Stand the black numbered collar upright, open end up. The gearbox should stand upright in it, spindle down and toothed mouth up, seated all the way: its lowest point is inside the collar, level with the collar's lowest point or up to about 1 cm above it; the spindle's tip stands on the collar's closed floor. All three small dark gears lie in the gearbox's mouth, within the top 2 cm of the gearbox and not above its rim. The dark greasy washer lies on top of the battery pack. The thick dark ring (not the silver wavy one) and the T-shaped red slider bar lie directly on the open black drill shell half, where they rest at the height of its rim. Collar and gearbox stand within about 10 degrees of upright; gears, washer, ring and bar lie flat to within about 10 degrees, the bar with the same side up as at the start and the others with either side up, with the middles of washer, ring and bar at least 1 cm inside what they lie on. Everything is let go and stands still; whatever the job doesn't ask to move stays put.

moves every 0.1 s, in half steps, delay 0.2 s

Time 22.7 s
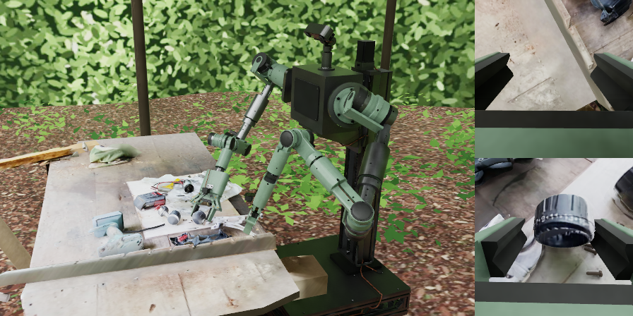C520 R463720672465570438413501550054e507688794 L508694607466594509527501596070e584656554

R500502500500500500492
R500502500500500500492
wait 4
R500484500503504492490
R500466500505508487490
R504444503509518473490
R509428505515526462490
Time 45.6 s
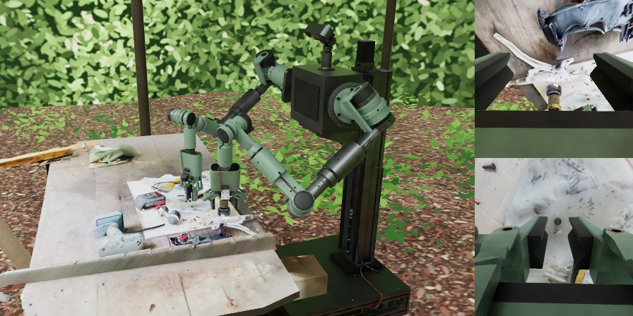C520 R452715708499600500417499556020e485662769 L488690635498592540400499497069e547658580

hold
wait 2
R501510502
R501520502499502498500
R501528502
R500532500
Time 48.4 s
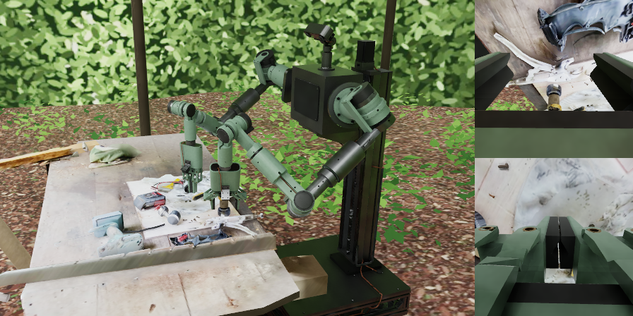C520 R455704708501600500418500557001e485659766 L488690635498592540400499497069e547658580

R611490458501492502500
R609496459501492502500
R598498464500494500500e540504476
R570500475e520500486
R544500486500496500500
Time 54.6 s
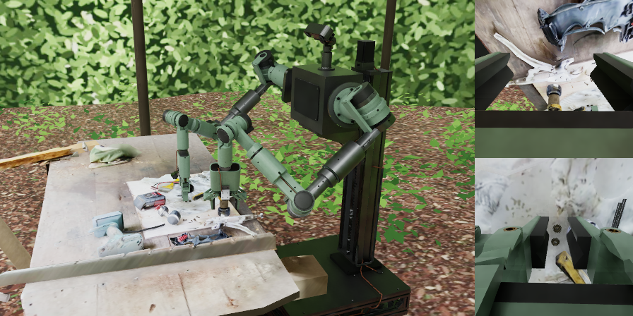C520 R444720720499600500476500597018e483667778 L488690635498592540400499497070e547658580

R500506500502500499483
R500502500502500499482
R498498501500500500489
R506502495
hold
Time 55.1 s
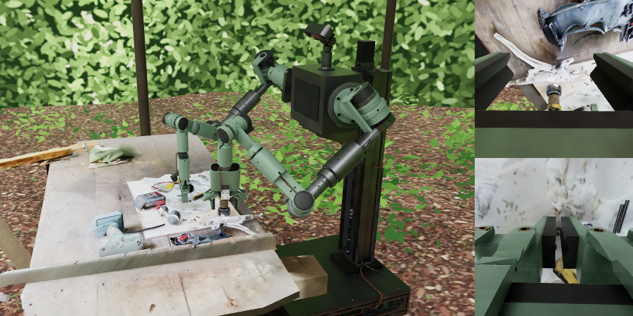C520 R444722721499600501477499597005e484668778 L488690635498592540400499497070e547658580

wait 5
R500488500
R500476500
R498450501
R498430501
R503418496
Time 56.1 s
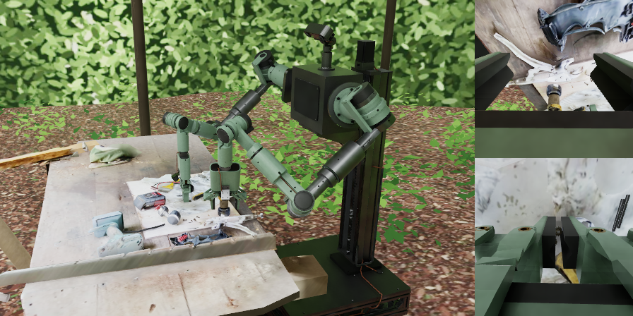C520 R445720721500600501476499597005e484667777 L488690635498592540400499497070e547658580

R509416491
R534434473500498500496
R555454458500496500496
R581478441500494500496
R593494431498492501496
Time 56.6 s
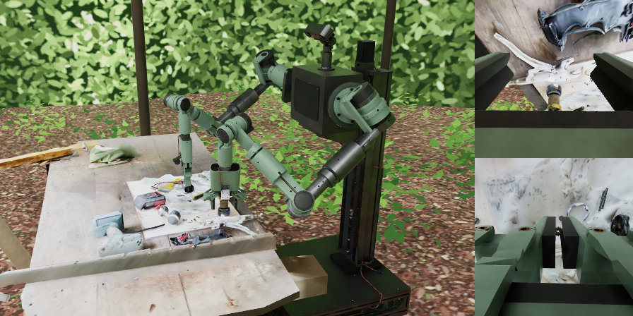C520 R450701717500600501476499597005e482660771 L488690635498592540400499497070e547658580

R600500427498492501496
R600498427500492500496
R594500433500492500496
R587502436500494500496
R562508454500496500496e523490478
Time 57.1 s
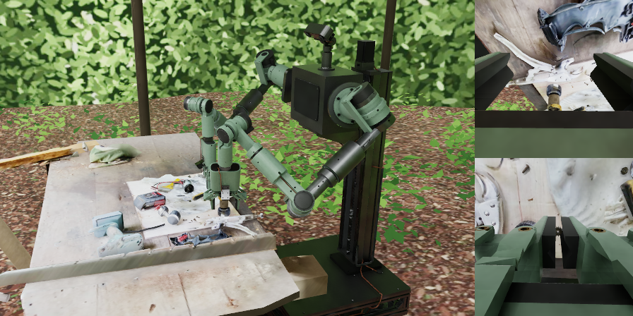C520 R474700700501600501470500595005e494659759 L488690635498592540400499497070e547658580

R543510470e506494490
R516508488
R505506496
hold
hold
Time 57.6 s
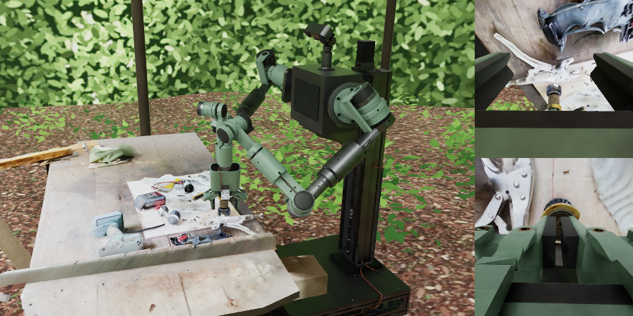C520 R486702691500600501467499595005e500658754 L488690635498592540400499497070e547658580

hold
hold
R499500498
R500498496500498500496
R500498496
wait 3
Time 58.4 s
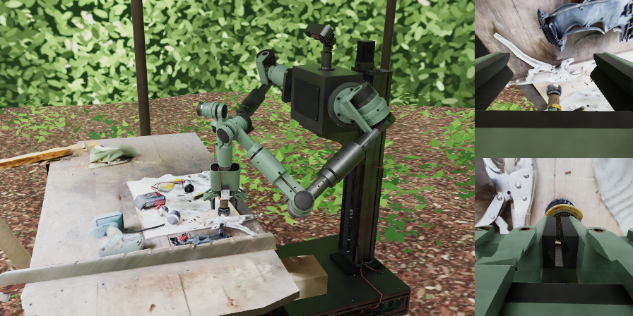C520 R486702690500600501467499594005e500657753 L488690635498592540400499497070e547658580

R500500500500500500516
R500500500500500500516
R500500500500500500514
R500500500500500500505
hold
hold
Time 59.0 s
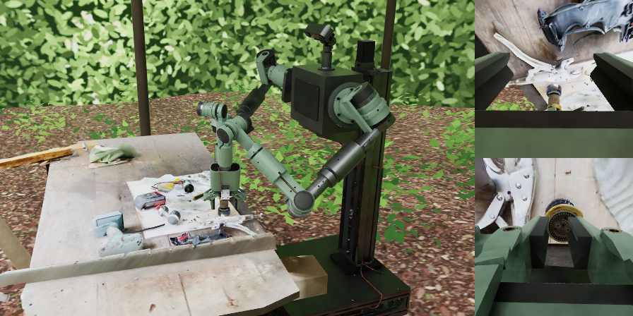C520 R486702690500600501467499594018e500657753 L488690635498592540400499497070e547658580

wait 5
R494494505500498500500
R489488510500496500500
R466484530500490500500
R443484547499482503500
R417492568499476503500
R404500582500472500500e417508571
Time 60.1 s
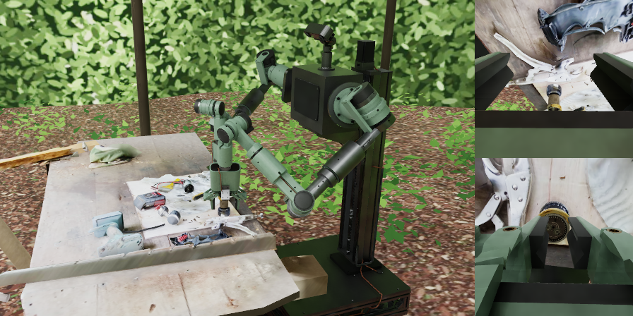C520 R482699694500600500460500592018e496657756 L488690635498592540400499497070e547658580

R398504587500472500500e416504578
R397504585500470500500
R415520572500476500500
R429536561500482500500
R456556539500490500500
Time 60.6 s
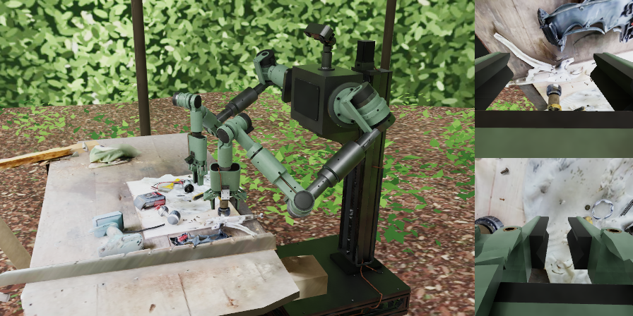C520 R457699714499600499437500577018e478659773 L488690635498592540400499497070e547658580

R480570518500496500500e519536526
R494564510e526534512
R500550504
R501530502
R500514500
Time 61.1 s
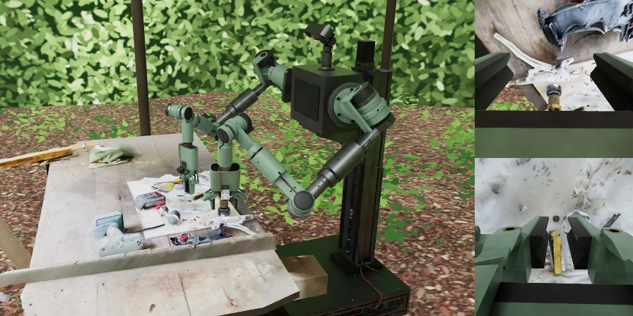C520 R449713721500600499431500572018e477665782 L488690635498592540400499497070e547658580

R500506500
hold
hold
hold
hold
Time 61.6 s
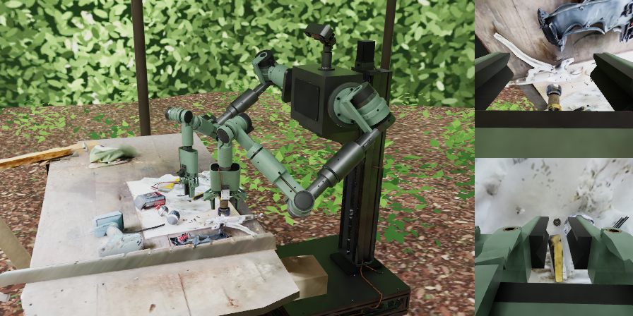C520 R449716721500600499431500572018e478666783 L488690635498592540400499497070e547658580

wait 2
R500510500
R503520501
R503528501502500499500
R503532501
R501522502
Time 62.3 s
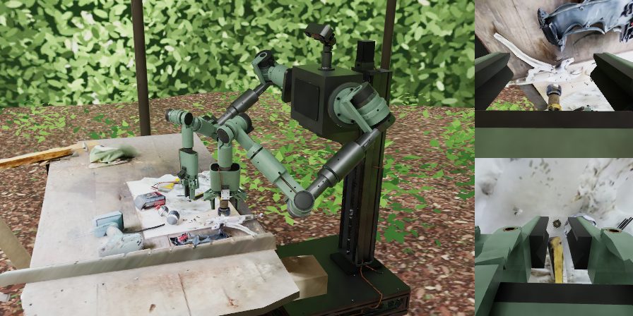C520 R449719721500600499431500573018e479667784 L488690635498592540400499497070e547658580

R500512500
R500506500501500502482
R500502500501500502482
R500500500500500500489
hold
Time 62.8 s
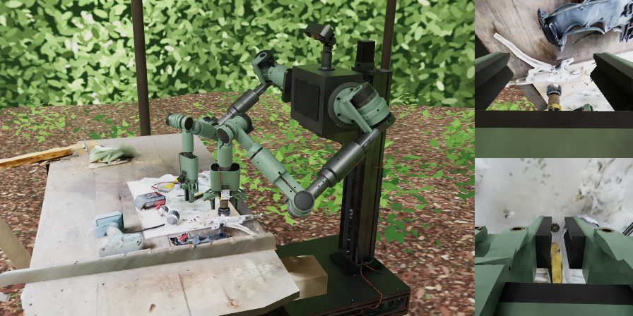C520 R449722721499600500431499573006e480668784 L488690635498592540400499497070e547658580

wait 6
R500488500
R500476500
R500446500
R500422500
R506412490
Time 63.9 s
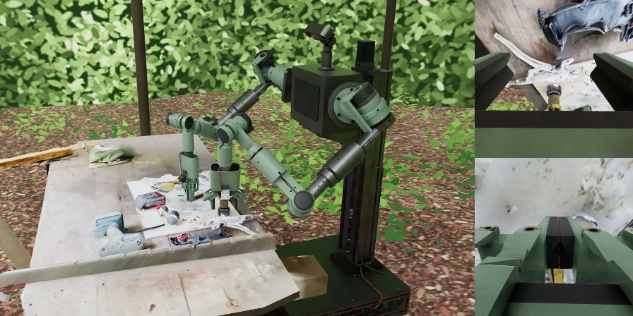C520 R450720722500600501431499572000e480668783 L488690635498592540400499497070e547658580

R516416483
R543440460500496500500e517476447
R567462441500492500500e537486438
R589484426500490500500
R598496417498492501500
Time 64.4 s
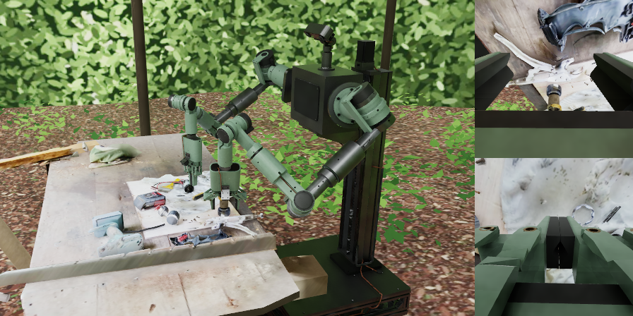C520 R456701716500600501430500571000e479660774 L488690635498592540400499497070e547658580

R598500417497492499500
R593500422499490498500
R570506442500492500500
R547510460
R522510481
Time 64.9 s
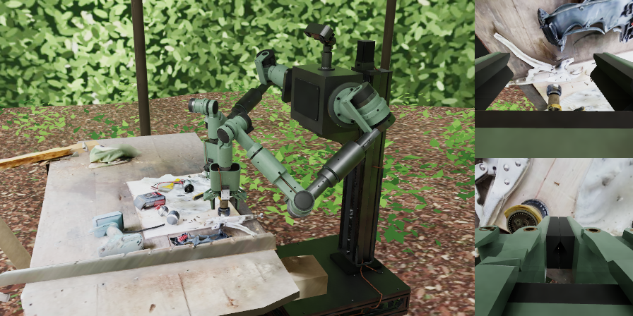C520 R480700696501600500424500565000e491658759 L488690635498592540400499497070e547658580

R508508494
R502504499
Re490496503
Re490496503
hold
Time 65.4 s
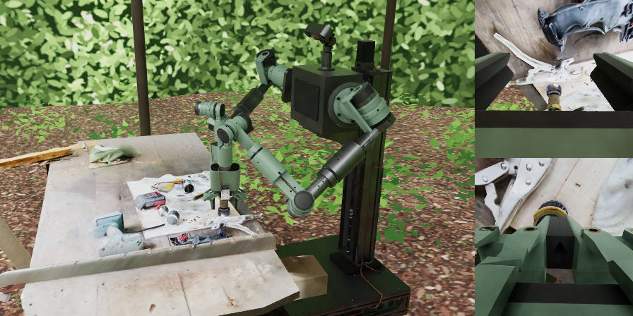C520 R484702692500600500424500565000e495658756 L488690635498592540400499497070e547658580

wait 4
R497498499
R494494496
R496496497
hold
hold
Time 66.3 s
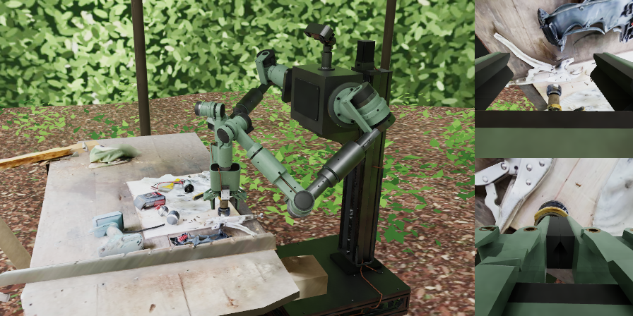C520 R484702692500600500424500565000e494657756 L488690635498592540400499497070e547658580

hold
R500500500500500500519
R500500500500500500519
R500500500500500500518
R500500500500500500506
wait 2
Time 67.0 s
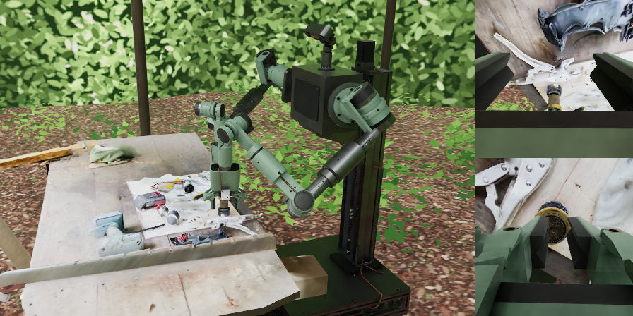C520 R484702692500600500424500565018e494657756 L488690635498592540400499497070e547658580

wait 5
R501492502
R504484503
R514472511500500500513
R525460519500500500513
R534458528500498500525
R541460534500498500518
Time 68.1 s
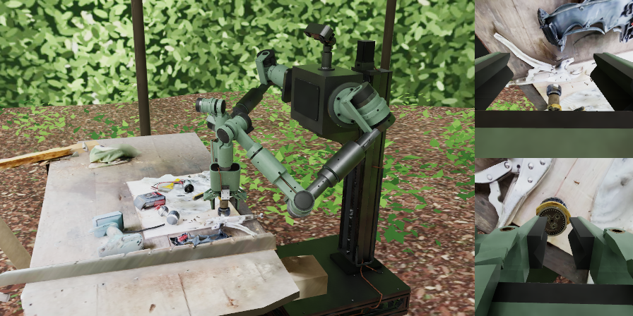C520 R485697694500600500424500565024e494656756 L488690635498592540400499497070e547658580

R533472526502500499519
R521482516502500499510e490496503
R511492508500500500506e487498506
R502498504
hold
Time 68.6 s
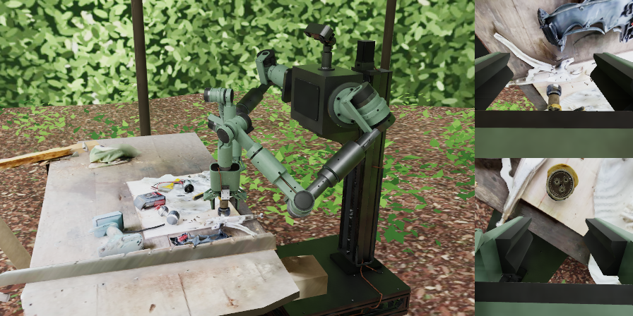C520 R493690700501600501424500565049e495656755 L488690635498592540400499497070e547658580

hold
hold
hold
hold
hold
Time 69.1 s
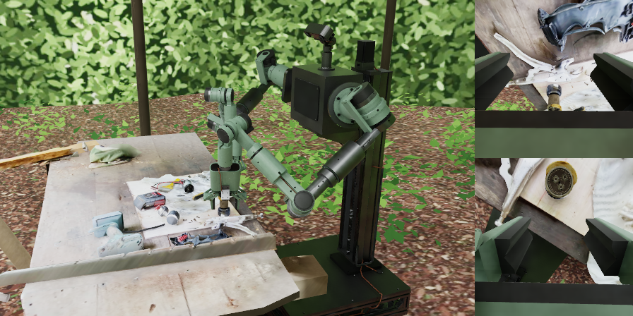C520 R493689700501600501423500564050e494656756 L488690635498592540400499497070e547658580

hold
hold
hold
hold
hold
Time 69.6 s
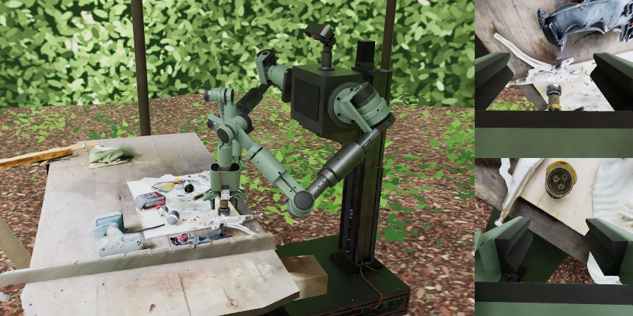C520 R493689700501600501423500564050e494656756 L488690635498592540400499497070e547658580

hold
hold
hold
hold
hold
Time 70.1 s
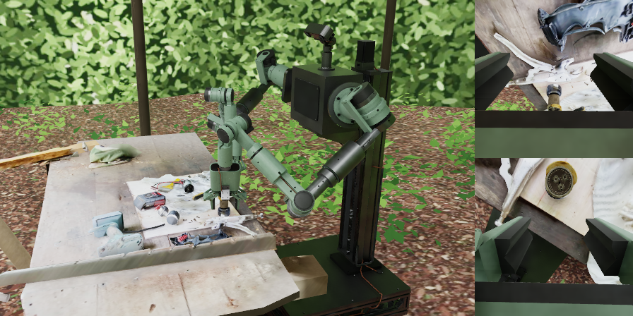C520 R493689700501600501423500564050e494656756 L488690635498592540400499497070e547658580

done
